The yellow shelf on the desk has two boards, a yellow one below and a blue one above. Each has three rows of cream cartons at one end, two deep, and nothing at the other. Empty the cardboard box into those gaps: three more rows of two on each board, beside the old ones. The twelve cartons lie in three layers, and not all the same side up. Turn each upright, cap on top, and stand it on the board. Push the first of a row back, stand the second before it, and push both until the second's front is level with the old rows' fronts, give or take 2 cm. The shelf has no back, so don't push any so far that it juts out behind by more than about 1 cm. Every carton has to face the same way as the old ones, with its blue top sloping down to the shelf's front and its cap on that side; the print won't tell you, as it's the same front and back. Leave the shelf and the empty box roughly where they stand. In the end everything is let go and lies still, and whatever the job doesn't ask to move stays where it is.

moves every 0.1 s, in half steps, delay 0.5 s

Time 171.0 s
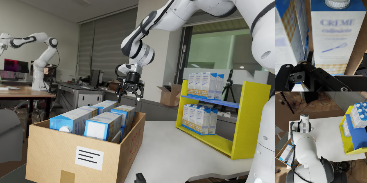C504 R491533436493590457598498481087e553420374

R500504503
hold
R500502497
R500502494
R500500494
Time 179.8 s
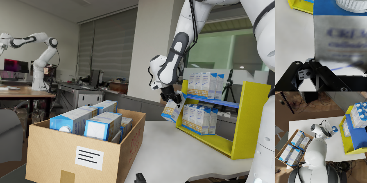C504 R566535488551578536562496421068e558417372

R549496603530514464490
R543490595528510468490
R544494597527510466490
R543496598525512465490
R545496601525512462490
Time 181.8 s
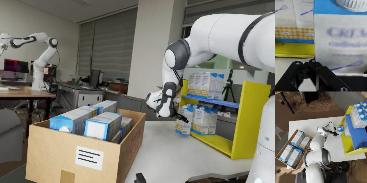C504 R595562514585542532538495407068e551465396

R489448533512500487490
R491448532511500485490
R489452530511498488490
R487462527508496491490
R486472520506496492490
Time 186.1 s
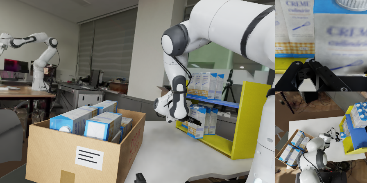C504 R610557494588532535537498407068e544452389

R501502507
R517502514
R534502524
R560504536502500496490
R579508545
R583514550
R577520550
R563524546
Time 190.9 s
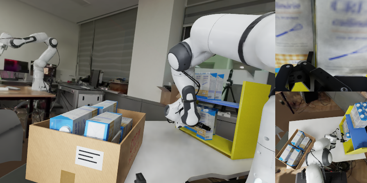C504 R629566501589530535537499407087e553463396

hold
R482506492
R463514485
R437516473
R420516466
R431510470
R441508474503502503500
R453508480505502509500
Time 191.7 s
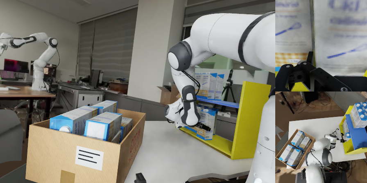C504 R628566500588531535537498407087e553462396

R480518489505502509460
R499526496505502506460
R520528504505502503460
R533530514505502503460
R544526523505502503469
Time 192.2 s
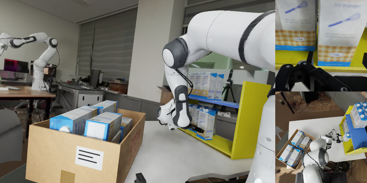C504 R614570496588532535538497408087e547462393

R549526532505500503479
R550524539505498503489
R548524543504496502500
R553522546504494502500
R566522549503494500500
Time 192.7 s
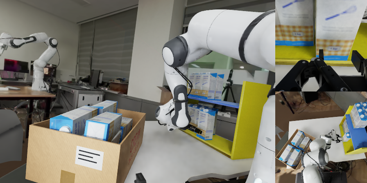C504 R614571494588534533536497407049e547461393

R577520550502494499500
R580518550503494497500
R575518547502492496500
R557518541502492496500
R544518539502490496500
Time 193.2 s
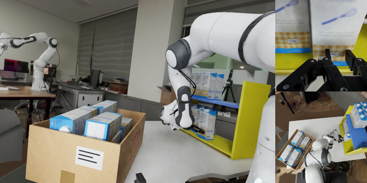C504 R621572496588535532534499406033e552463396

R537518537502490496500
R537516537502490496500
R540516537502490496500
R541516536502492496500
R543516537502492496500
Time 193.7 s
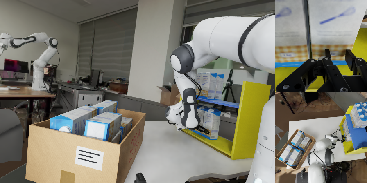C504 R631572499588536531533499406033e557465398

R541516536502490496500
R533516532502490496500
R528516529502490496500
R522516529502492496500
R521514527502492496500
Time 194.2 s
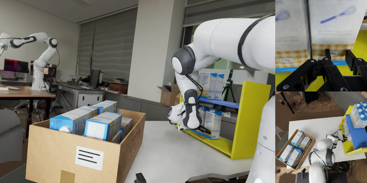C504 R634573501588536531533500406033e559466399

R521514527502492496500
R521514527502492496500
R518516524500492497500
R511514519502494499500
R505510512
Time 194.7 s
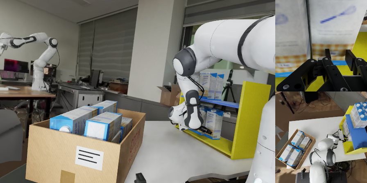C504 R636573502588536531533500406033e560468399

R498504507
R494498502
R496496501
R496494498
R496494498
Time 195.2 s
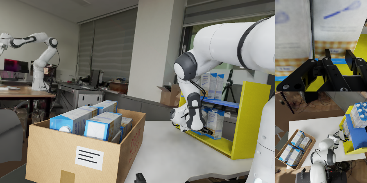C504 R639574504588534533536499407033e561471400

R496494498
R496494498
R496494498
R496494498
R497496497
R497496497
R497496497
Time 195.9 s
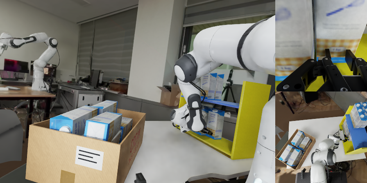C504 R639575505588534534537499407033e562472400

R496496495
R498498494
R498500494
R499500493
R499502493
R499502493
R480498486
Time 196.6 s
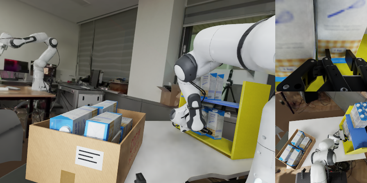C504 R638575506587534535537500407033e562472400

R460494479
R434486470
R418480463
R419478462
R420476456
R421474455500506500500
R421472452498508501500
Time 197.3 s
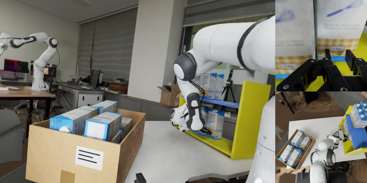C504 R636574505587534535537500407033e560470399

R439476457498510501500
R439472457498516507500
R438468456496524511500
R430464452493528514500
R446468462492522512500
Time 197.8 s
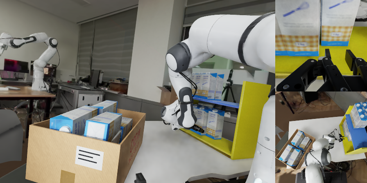C504 R620571500586535537539500408033e551464395

R443466462492526515540
R442466458490530519540
R445468458489532520540
R435464458488534523540
R432464461490536525532
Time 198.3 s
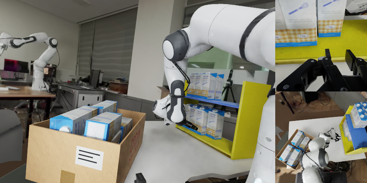C504 R606566494587539530532502405033e547456392

R437470467491534523523
R433470468493534525513
R430472468494536526500
R435478471494534526500
R430476471495534528500
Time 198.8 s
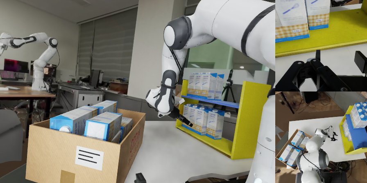C504 R594559488586549515516502401069e547447389

R426476469495536528500
R431480470495532525500
R426478469497534527500
R422480467501536528500
R428482469501534526500
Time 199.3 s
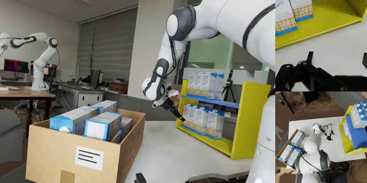C504 R581552482579561499496503400087e548442387

R424480468504536526500
R419480464504538526500
R427482468502536524500
R422480467504538526500
R417480466507540526500
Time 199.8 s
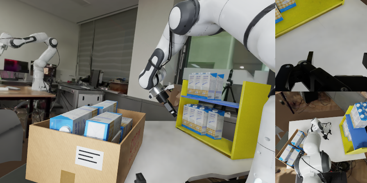C504 R567546476568572486478502402087e549438385

R426484469505536524500
R422482465507536523500
R419482459508538525500
R428486459507534523500
R423484460510536523500
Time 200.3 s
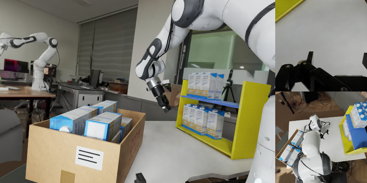C504 R554541471553582479460503409087e550433383

R419486462512536524500
R426490466511534522500
R422488465514534522500
R416488461517536522500
R426490466514532519500
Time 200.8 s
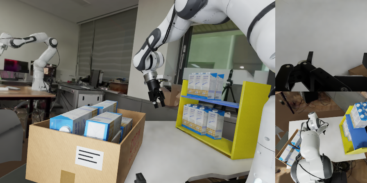C504 R540536466538589475442502419087e552427379

R422488462516534518500
R419488462517538520500
R429492466516534518500
R426490463517534517500
R420488463520536517500
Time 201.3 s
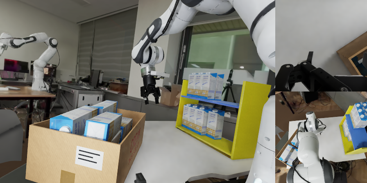C504 R526533461523595479427502431087e553421374

R430490468516534515500
R426490463517534514500
R423490466519538516500
R433494471517534514500
R430492468519534513500
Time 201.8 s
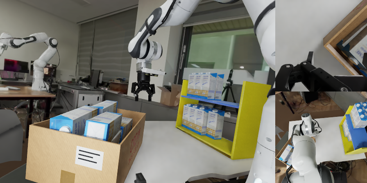C504 R512530456511599487415502447087e553414366

R426492469520536511500
R439494476518532508500
R437494476521534506500
R435494480524536506500
R447494485520532504500
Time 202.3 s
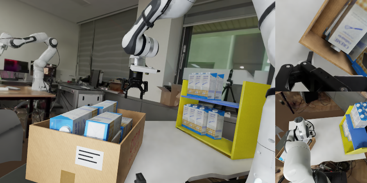C504 R497527450502600499407502464087e553409359

R440496483521534503500
R436494484524536503500
R445496489523532502500
R437500486521534500500
R437504488523534499500
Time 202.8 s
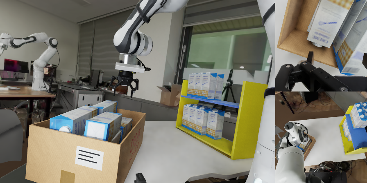C504 R482525444498599513401500483087e551407352

R441508496521532497500
R453528504517524498500
R469542516511518498500
R483550526509514498500
R486548530506510498500
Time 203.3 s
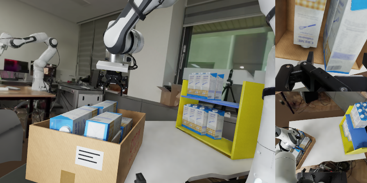C504 R470523437501596527400500503087e547407347

R485542529506508498500
R484536527506506498500
R483532526506506498500
R484530524506506498500
R485530526506506498500
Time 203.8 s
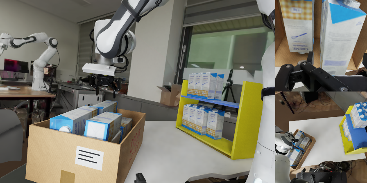C504 R464527432504594534401500514087e542408345

R485528526506504498500
R487524527506504498500
R487518527504504499500
R488514529
R488510529
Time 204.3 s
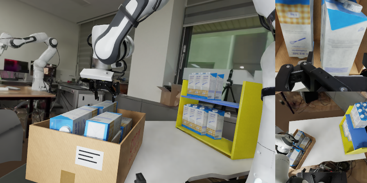C504 R464531432506594534401500517087e539410345

R489510528
R489512528
R490512522
R492510515
R492506507
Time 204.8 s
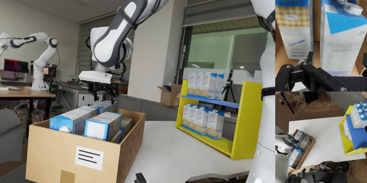C504 R463533432506593535402500518087e538412345

R496502501
hold
R502498496
R505498496
R505498496
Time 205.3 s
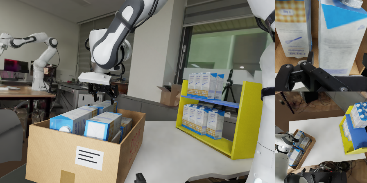C504 R462535435507593537402500518087e535413346

R505498496
R503498495
R505498496
R505498496
R505498496
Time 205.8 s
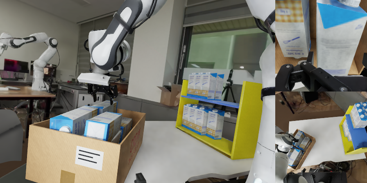C504 R461535436507593537402500519087e534414346

R505498496
R505498496
R505498496
R505498496
R505498496
R503496497
R502496496
R500498497
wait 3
R494508502500498500500
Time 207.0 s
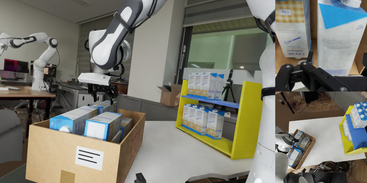C504 R462535436507593537402500519087e535414346

R490514504500494500500
R491530511
R489546518
R489564528
R489576536
R488578542
R488574545
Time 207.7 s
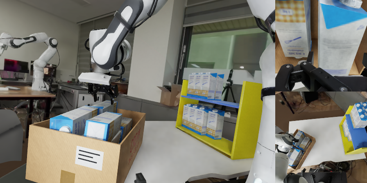C504 R462535435507593536402501518087e535414346

R483552538
R479534531
R477520525503500503460
R479514521503500503460
R480512520503500503460
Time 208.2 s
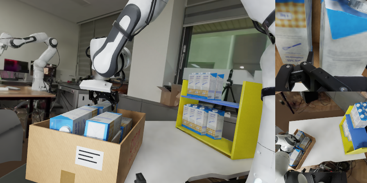C504 R464544437508593536401502517087e532417348

R487516516501500502460
R492518515501500502460
R493518517501500502460
R493520517501500502460
R493520517501500502460
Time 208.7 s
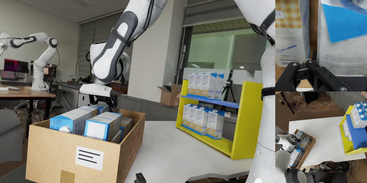C504 R462547439507593536401501517072e530420350

R493520517
R492520515
R492520515
R492520515
R496486511
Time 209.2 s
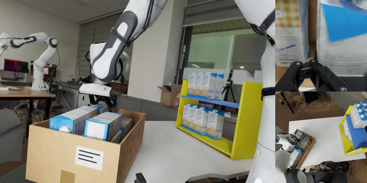C504 R462547439507593536401501516068e530420350

R500454506
R500420506
R500386503
R505352503
R511328501498498501490
R511354498
R539364493493496504490
R565374489487494503490
R590396485483492504490
R605410481480490504490
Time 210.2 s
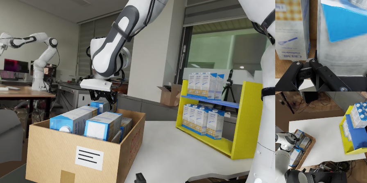C504 R462539440507593536401501516067e533417349

R608422475478490506490
R587434472484492506490
R583438471484492506490
R583440468481490506490
R590440470480490507490
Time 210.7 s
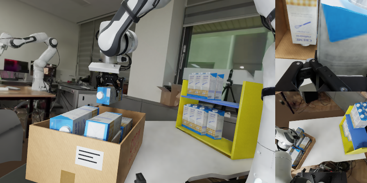C504 R470523440506595530401502514067e543409347

R577442476484490506490
R581442478484492506490
R585444476481490506490
R593446475478490506490
R578448480484492506490
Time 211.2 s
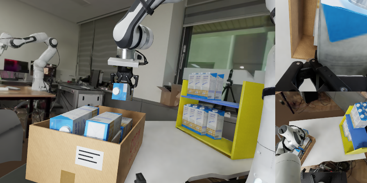C504 R487519438504599516400502509067e554403345

R582450482483494504490
R584454478481492506490
R591456477477492504490
R578458480483494504490
R581460483480494504490
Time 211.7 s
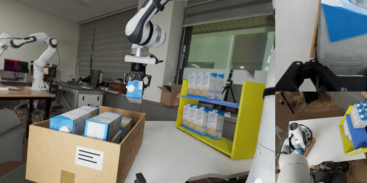C504 R502517435502600503400502502067e561400344

R581462480479494503490
R589464478474492504490
R575464486480494504490
R576468490479494503490
R577474491477494501490
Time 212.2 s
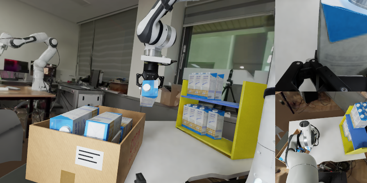C504 R518517433503599489400502497067e566399344

R584480491473494499490
R570480498477496498490
R572486501476496497490
R575490501472494495490
R581494499469494495490
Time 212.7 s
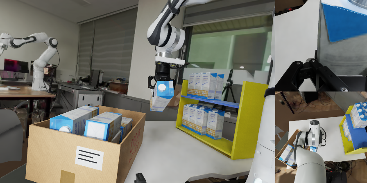C504 R533518429503597474400501491067e568399346

R569492504475496495490
R571498505474496494490
R574500502471496494490
R581504499467494492490
R565498502472496492490
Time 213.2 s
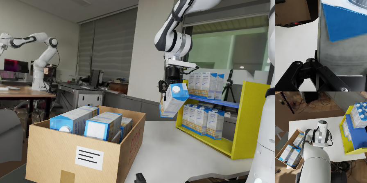C504 R548521426506591459401499485067e567401351

R568504502472496489490
R571506502470496489490
R581512499465494488490
R568502502471496488490
R572508504471494485490
